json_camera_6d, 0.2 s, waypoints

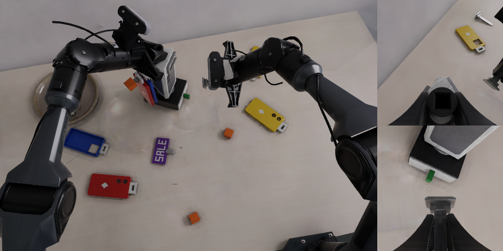R 68 -121 739, -50 10 86, -6 -99 8, 11. L -74 -181 672, 61 -26 75, 66 70 -29, 24. Camera 764, 0 -38 -92
{"right": {"position": [0.068, -0.121, 0.739], "rotation": [-0.861, 0.016, -0.508, -0.065, -0.995, 0.078], "gripper": 0.011}, "left": {"position": [-0.074, -0.181, 0.672], "rotation": [0.442, -0.667, -0.600, 0.655, 0.697, -0.291], "gripper": 0.024}}

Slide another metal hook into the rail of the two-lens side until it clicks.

{"right": {"position": [0.062, -0.146, 0.728], "rotation": [-0.787, -0.189, -0.587, 0.099, -0.978, 0.183], "gripper": 0.000}, "left": {"position": [-0.074, -0.181, 0.672], "rotation": [0.443, -0.666, -0.600, 0.655, 0.698, -0.291], "gripper": 0.000}}
